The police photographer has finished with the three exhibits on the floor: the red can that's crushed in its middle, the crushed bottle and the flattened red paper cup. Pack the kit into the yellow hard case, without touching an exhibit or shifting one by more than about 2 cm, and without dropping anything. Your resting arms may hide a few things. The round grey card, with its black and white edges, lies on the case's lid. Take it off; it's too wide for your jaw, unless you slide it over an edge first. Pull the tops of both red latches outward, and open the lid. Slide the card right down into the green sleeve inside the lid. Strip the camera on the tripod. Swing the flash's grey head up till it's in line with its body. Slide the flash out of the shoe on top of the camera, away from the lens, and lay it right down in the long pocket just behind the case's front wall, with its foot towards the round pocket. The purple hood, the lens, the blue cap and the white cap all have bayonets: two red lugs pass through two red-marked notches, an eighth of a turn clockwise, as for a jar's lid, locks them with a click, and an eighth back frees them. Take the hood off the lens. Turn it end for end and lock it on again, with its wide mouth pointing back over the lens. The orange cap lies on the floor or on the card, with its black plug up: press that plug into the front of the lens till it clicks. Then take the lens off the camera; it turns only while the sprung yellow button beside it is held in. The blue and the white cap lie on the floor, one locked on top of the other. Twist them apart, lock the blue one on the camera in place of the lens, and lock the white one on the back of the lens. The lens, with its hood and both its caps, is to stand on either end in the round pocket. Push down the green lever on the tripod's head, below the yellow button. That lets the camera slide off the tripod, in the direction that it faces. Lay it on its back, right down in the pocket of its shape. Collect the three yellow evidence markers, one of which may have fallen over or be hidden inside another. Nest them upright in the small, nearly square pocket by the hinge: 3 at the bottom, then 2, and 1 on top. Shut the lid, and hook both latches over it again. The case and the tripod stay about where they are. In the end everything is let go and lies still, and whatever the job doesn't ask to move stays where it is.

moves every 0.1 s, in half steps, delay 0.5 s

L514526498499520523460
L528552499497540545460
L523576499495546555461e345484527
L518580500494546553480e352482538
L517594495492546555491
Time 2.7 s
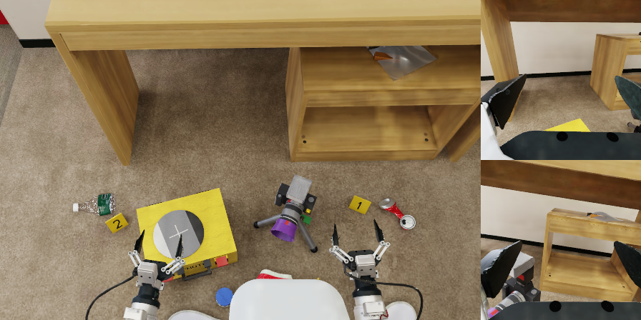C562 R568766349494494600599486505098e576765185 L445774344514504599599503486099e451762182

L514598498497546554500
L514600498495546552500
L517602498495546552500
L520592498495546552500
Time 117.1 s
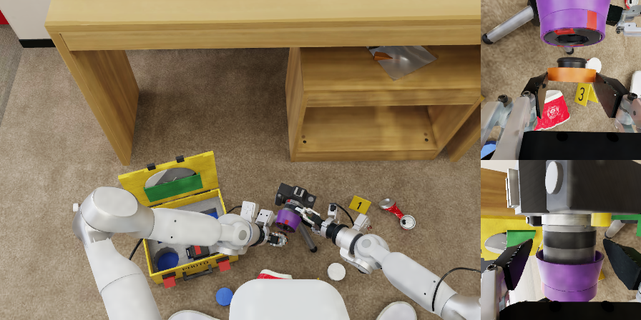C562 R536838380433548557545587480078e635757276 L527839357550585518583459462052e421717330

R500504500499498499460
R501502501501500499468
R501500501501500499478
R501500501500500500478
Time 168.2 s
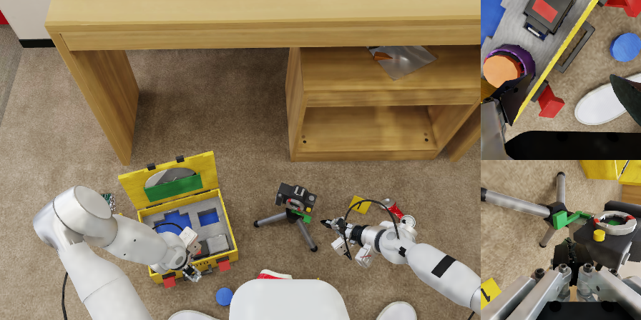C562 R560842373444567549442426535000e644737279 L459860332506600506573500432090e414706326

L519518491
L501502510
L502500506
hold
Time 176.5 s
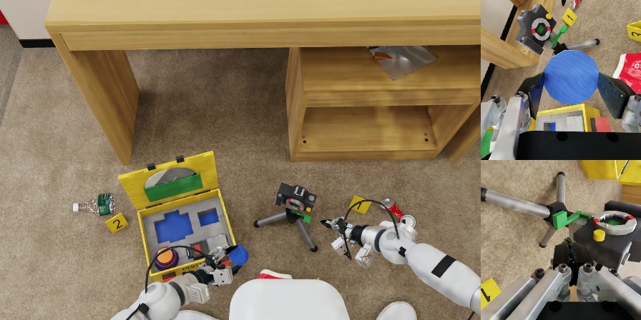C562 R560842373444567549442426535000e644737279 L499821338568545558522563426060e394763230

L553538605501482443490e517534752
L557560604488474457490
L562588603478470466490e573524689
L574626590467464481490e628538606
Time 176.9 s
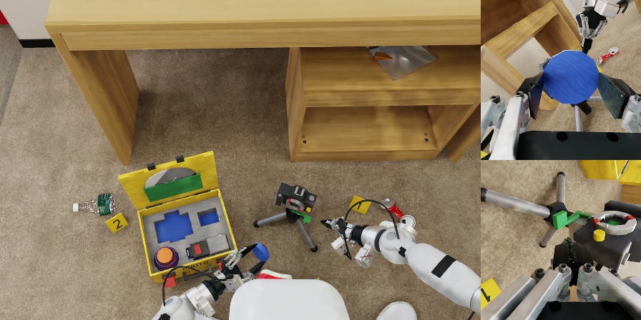C562 R560842373444567549442426535000e644737279 L514820345578495562551561440060e410780234

L581624570462462493490
L542578535475476498490
L509524510493492498490
L484510503
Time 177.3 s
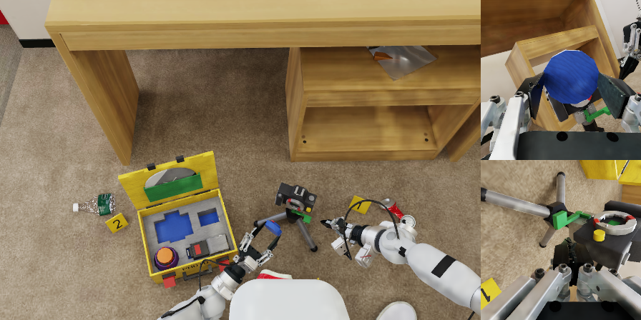C562 R560842373444567549442426535000e644737279 L523828367559475577580535451060e427792259

L491502502
L496500501
L496500501
hold
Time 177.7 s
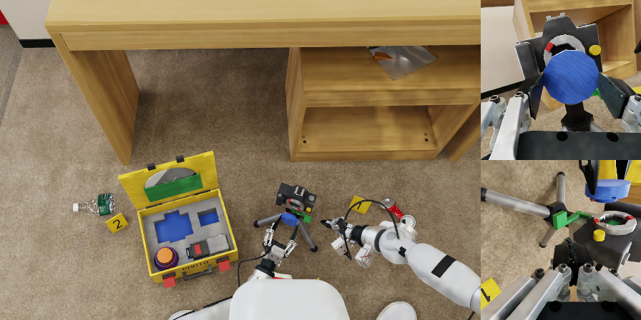C562 R560842373444567549442426535000e644737279 L534843376545486588588525459060e445797269

hold
hold
hold
L503496503497498503490
L505492506496494504490
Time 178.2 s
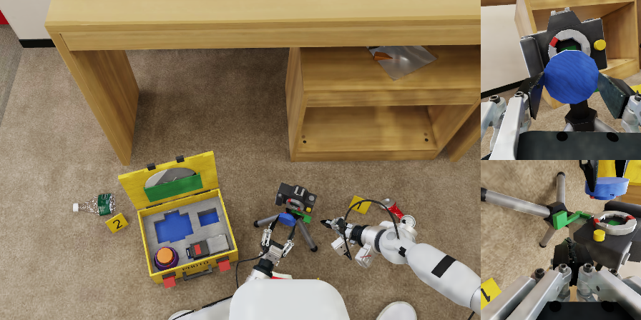C562 R560842373444567549442426535000e644737279 L533843376544486589588525460060e444797269

L508486503496494501490
L510486502496494498490
L510488505494494500490
L510488505496496501490e494496511
L511486504496496501490e493496514
L512486505497496503490
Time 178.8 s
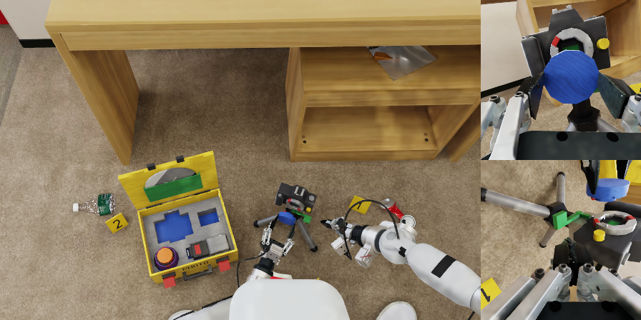C562 R560842373444567549442426535000e644737279 L534842377542489590589526462060e444797269

L511486504496496501490
L511486504496496501490
L511484506496494501490
L508488503496494501490
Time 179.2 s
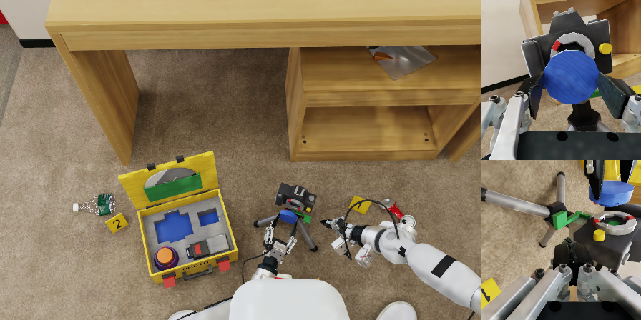C562 R560842373444567549442426535000e644737279 L534841378538493592590526465060e444797268

L511488504496496498490
L509490508496496498490e502498514
L508492506e499496517
L512490508
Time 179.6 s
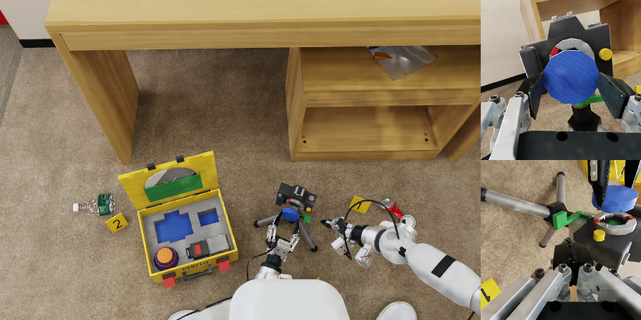C562 R560842373444567549442426535000e644737279 L536838379534497594591527468060e444797269

L511498509
L508500509
L507498505
L504500502
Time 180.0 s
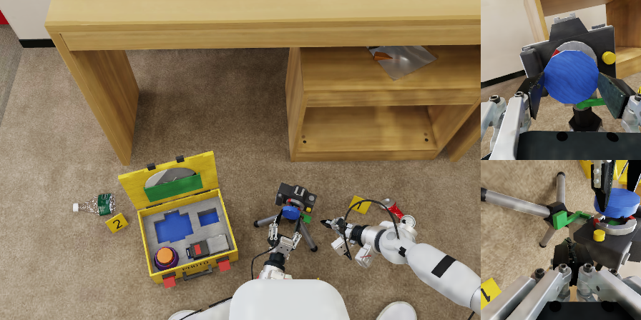C562 R560842373444567549442426535000e644737279 L537837381532499595592526470060e445797270

L508496501
L510494499503504500490e496494520
L510496502509510498490e493492528
L502500506514516495490
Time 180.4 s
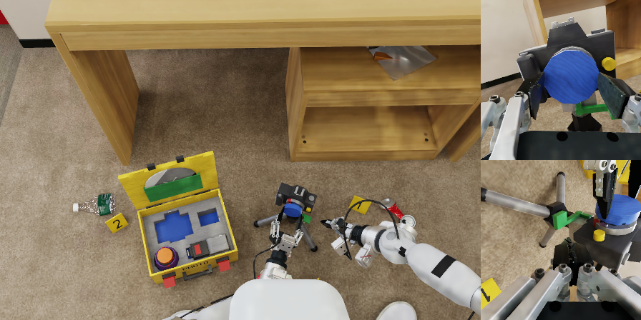C562 R560842373444567549442426535000e644737279 L538837382532499595592526470060e445796272

L501504507516518494490
L502506509514518495490
L503504513509510498490
L506502513
L507500507
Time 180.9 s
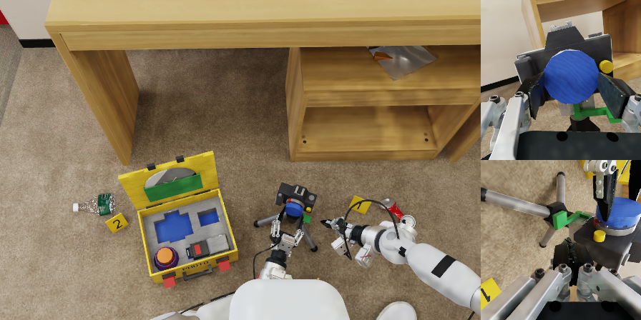C562 R560842373444567549442426535000e644737279 L539836382537493593591525466060e445796275

L505500503
L505500503
L500500500
hold
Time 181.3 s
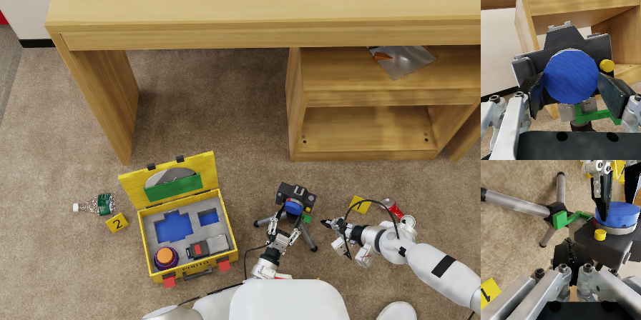C562 R560842373444567549442426535000e644737279 L539837384543485589589525461060e446795279

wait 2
L501500501506500513490
L503500503511500525490
L501500501514500531490
L500500503514498531490
L500500503514498531490
L500500503514500531490
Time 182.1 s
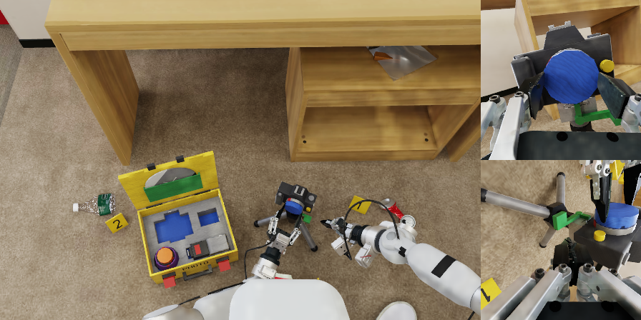C562 R560842373444567549442426535000e644737279 L539837384544485589588529461060e446795279

L499500501512500532490
L499500501512500532490
L499500501514500531490
L499500501514500531490
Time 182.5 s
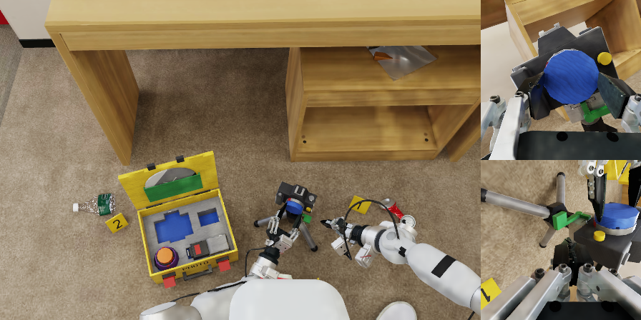C562 R560842373444567549442426535000e644737279 L539837384546486588579550466060e443794281

L501500501514500528490
L501500501513500526490
L500500503509500522490
L499500501509500519490
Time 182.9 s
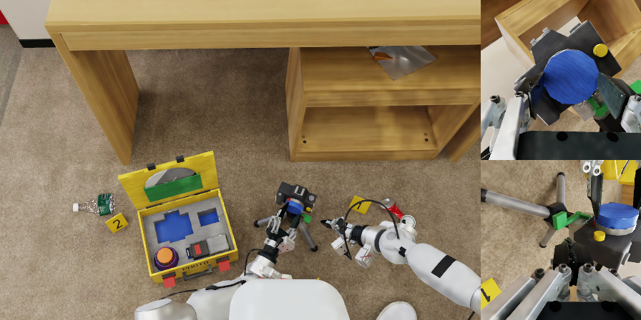C562 R560842373444567549442426535000e644737279 L539837384549489586565570471060e440792283

L499500501509500519490
L499500501507498517490
L500500503507500517490
L500500500500500500490
